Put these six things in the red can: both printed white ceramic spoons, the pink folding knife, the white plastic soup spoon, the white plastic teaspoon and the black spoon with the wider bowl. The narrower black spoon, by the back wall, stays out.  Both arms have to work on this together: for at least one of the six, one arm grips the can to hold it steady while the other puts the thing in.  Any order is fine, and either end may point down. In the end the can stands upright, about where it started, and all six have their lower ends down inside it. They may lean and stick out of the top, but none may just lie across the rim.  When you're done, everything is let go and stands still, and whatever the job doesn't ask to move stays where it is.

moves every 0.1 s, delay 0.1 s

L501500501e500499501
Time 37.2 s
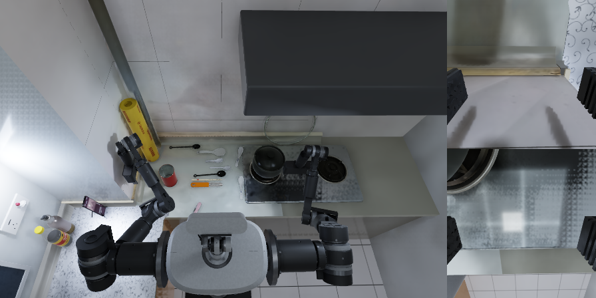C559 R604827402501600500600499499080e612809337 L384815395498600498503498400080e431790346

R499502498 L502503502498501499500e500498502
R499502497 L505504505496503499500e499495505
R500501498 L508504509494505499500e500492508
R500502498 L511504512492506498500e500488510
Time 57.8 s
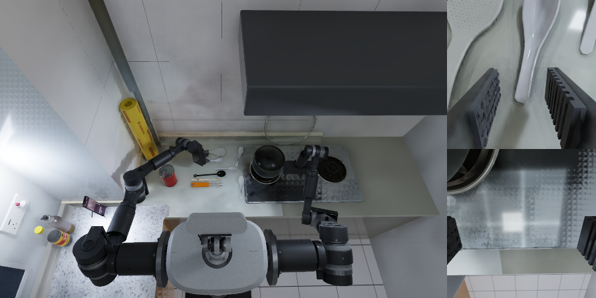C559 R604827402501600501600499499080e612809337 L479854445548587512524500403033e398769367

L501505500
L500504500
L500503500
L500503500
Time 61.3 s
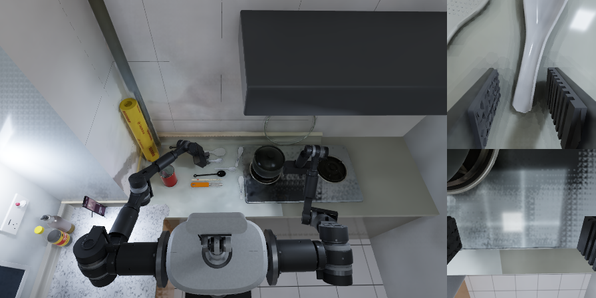C559 R604827402501600501600499499080e612809337 L479860445548587512524500403032e403771365

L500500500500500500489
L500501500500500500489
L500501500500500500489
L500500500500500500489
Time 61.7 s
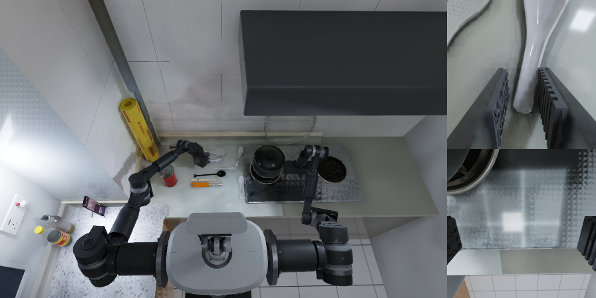C559 R604827402501600501600499499080e612809337 L479860445549587512525500403019e403771365

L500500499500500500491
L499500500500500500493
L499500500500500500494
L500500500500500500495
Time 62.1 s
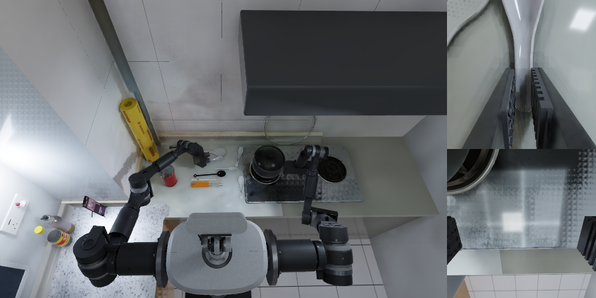C559 R604827402501600501600499499080e612809337 L479860445548587513524501403011e403771365

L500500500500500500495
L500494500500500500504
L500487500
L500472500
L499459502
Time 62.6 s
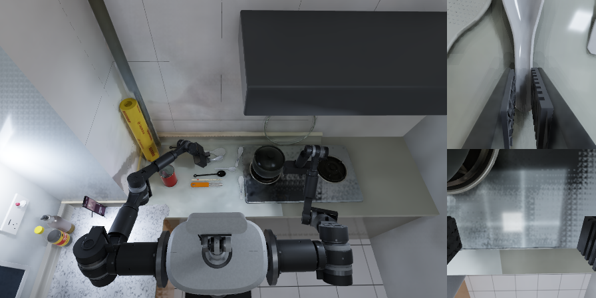C559 R604827402501600501600499499080e612809337 L480857444549587512524500403011e401770366

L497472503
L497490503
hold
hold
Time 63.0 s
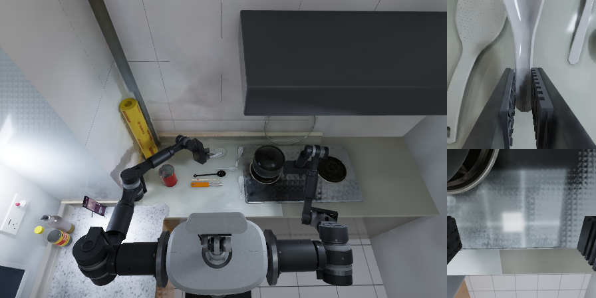C559 R604827402501600501600499499080e612809337 L480848445549586512524500403011e395765368

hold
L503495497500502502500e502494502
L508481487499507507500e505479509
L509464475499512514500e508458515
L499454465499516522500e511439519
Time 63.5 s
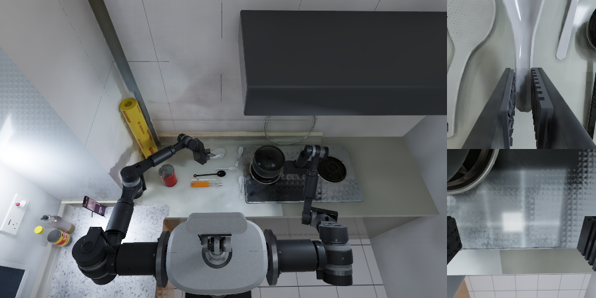C559 R604827402501600501600499499080e612809337 L481844440542590507518500402011e396759370

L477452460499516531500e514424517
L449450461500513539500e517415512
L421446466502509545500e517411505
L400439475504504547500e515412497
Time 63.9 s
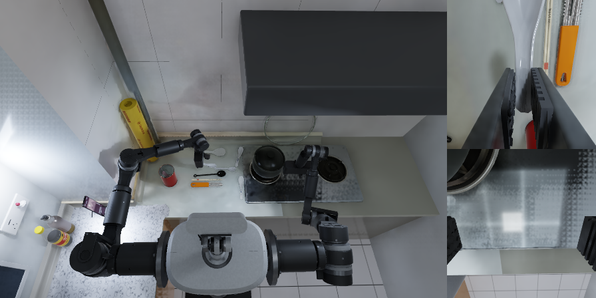C559 R604827402501600501600499499080e612809337 L461823420486599498498498400011e402726376

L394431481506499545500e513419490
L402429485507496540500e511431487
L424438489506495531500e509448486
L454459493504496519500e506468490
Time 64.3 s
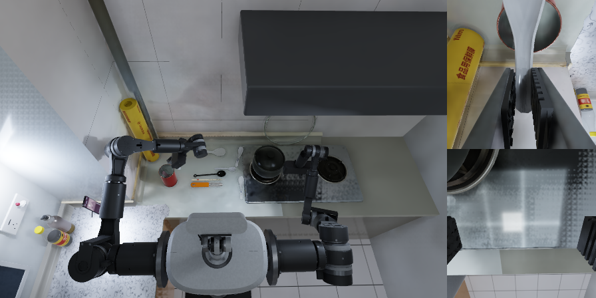C559 R604827402501600501600499499080e612809337 L425800411438578501502503400011e407701373

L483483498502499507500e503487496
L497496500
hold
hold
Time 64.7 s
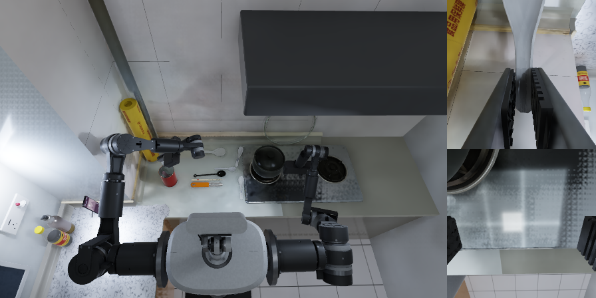C559 R604827402501600501600499499080e612809337 L417792410429571501504505400011e408695371

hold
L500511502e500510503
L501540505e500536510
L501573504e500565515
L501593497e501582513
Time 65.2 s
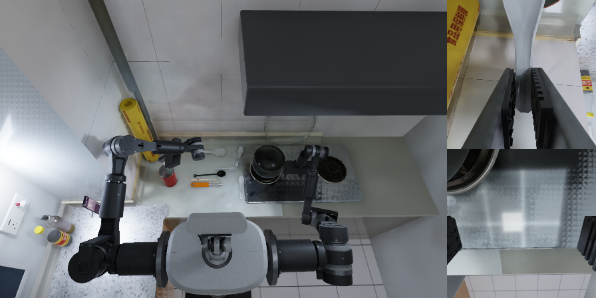C559 R604827402501600501600499499080e612809337 L417806413429571503503507400011e408707374

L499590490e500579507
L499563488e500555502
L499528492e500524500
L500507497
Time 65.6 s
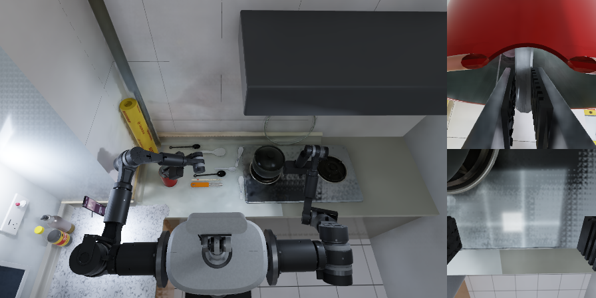C559 R604827402501600501600499499080e612809337 L417831410429570502503506400011e408729376

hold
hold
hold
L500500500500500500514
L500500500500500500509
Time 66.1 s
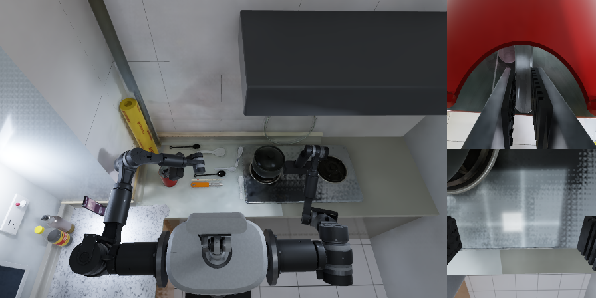C559 R604827402501600501600499499080e612809337 L417832410429570501503505400019e408730376

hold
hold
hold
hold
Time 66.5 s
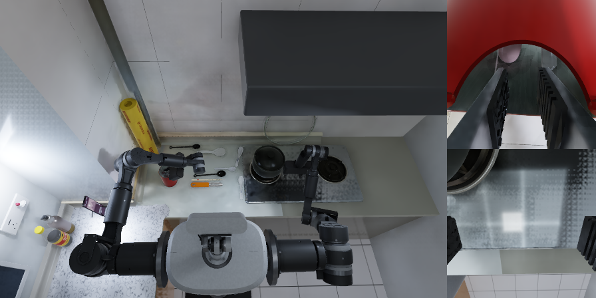C559 R604827402501600501600499499080e612809337 L417832410429570501503505400021e409729376

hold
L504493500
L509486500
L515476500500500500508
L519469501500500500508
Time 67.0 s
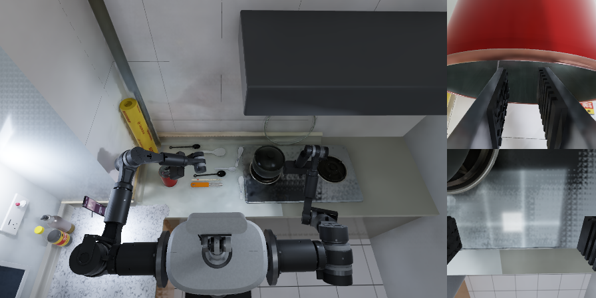C559 R604827402501600501600499499080e612809337 L419828410429570501504505400023e410727376

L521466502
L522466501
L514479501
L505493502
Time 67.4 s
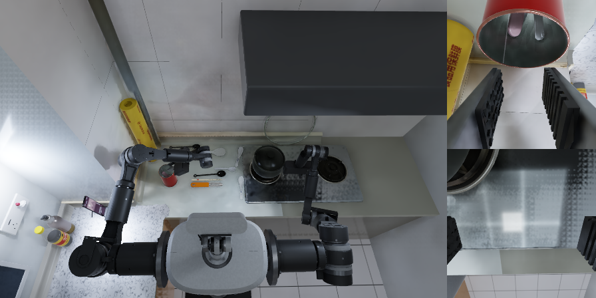C559 R604827402501600501600499499080e612809337 L428814410429571501504506400028e414721375

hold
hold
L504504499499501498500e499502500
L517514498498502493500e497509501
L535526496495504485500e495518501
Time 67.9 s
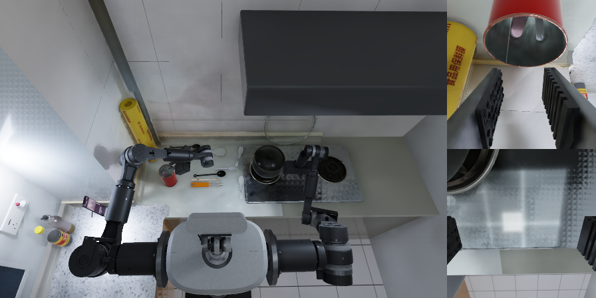C559 R604827402501600501600499499080e612809337 L429816410431572502503505400028e414721375

L552535493493505478500e492528501
L565539491492505473500e490537500
L576540490491505468500e488544499
L582536491492504465500e486549496
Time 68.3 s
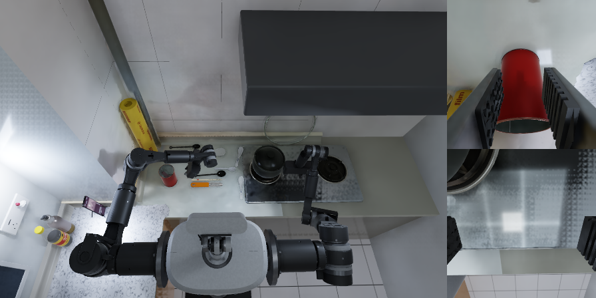C559 R604827402501600501600499499080e612809337 L458832408466594498493495400028e410736375

L582528495493502463500e484554493
L577520501494499462500e483557489
L566514509496496462500e482558485
L551510517497493465500e482558481
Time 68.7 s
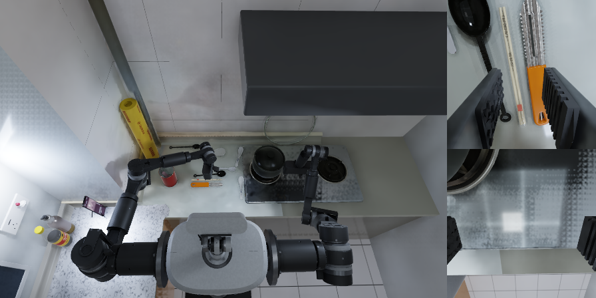C559 R604827402501600501600499499080e612809337 L491839411521598493488496401028e404757371

L535509524498489469500e484555478
L521511528500487472500e484552476
L505514529501487477500e485547475
L494517528501487482500e487540475
